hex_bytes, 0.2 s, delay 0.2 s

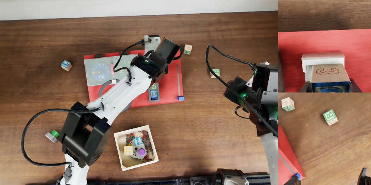R 309 664 268, 5 80 60, 88 25 -40, 50. L 53 758 414, -1 79 61, 99 -6 9, 30. Camera 895, 1 93 36, 100 -1 0

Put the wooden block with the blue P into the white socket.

8008008008008008007FB805808803800800800FFF
